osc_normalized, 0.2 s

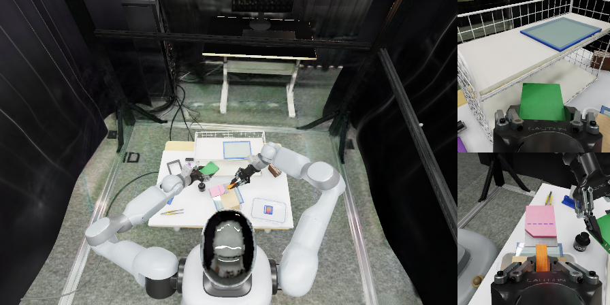R 485 -15 178, -25 64 -73, 93 37 0, 18. L 600 111 146, 62 -53 -58, -65 -76 0, 68. Camera -140 5 1406, 57 0 -82, 1 -100 1

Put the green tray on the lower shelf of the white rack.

[0.000, 0.000, 0.000, 0.000, 0.000, 0.000, 0.94, 0.084, -0.049, -0.081, -0.010, -0.003, 0.058, -0.07]
